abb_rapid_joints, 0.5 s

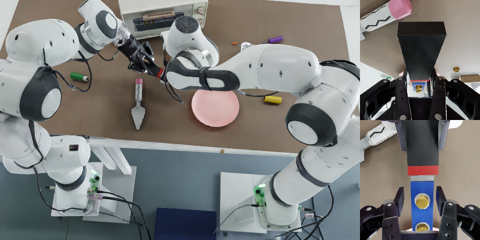R joints 35 7 14 -121 2 139 -19, 380 68 100, 5 19 -98, 93 -37 -2, 49. L joints 6 -4 -27 -135 -51 118 -56, 410 135 103, -22 -62 -75, 94 -34 0, 39. Camera -223 -1 1111, 38 1 -92, 7 -100 2
T_ROB_R: MoveAbsJ [35.2,7.0,14.3,-120.6,1.9,138.7,-19.2], vmax, fine, tool0;
T_ROB_R: g_MoveTo 48.6;
T_ROB_L: MoveAbsJ [5.8,-4.1,-27.1,-135.0,-50.8,118.4,-56.3], vmax, fine, tool0;
T_ROB_L: g_MoveTo 39.3;

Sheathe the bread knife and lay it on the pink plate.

T_ROB_R: MoveAbsJ [32.8,-2.3,13.5,-124.7,5.4,132.9,-24.9], vmax, fine, tool0;
T_ROB_R: g_MoveTo 48.8;
T_ROB_L: MoveAbsJ [0.1,-4.3,-33.0,-136.6,-55.6,125.1,-60.6], vmax, fine, tool0;
T_ROB_L: g_MoveTo 0.0;
